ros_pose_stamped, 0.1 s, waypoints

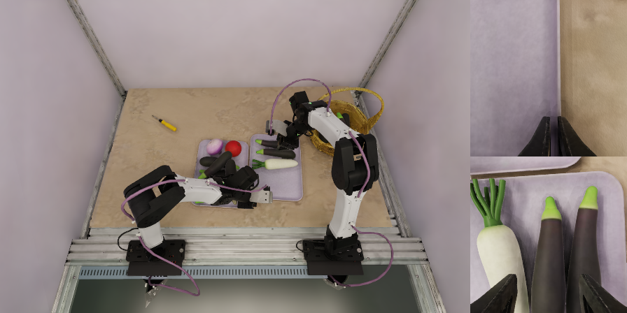R 388 -144 94, 6 41 -91, 99 -14 0, 48. L 193 -58 21, 17 -59 -79, -96 7 -26, 9. Camera -158 18 954, 49 1 -87, 0 -100 -1
right_pose: {position: {x: 0.3880, y: -0.1436, z: 0.0939}, orientation: {x: -0.739, y: -0.639, z: -0.159, w: 0.140}}
right_gripper: {position: 0.0484}
left_pose: {position: {x: 0.1929, y: -0.0583, z: 0.0206}, orientation: {x: 0.614, y: -0.720, z: 0.295, w: 0.136}}
left_gripper: {position: 0.0089}

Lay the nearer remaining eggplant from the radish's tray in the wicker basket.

right_pose: {position: {x: 0.3939, y: -0.1393, z: 0.0901}, orientation: {x: -0.733, y: -0.634, z: -0.190, w: 0.155}}
right_gripper: {position: 0.0433}
left_pose: {position: {x: 0.1897, y: -0.0548, z: 0.0157}, orientation: {x: 0.619, y: -0.719, z: 0.285, w: 0.133}}
left_gripper: {position: 0.0025}
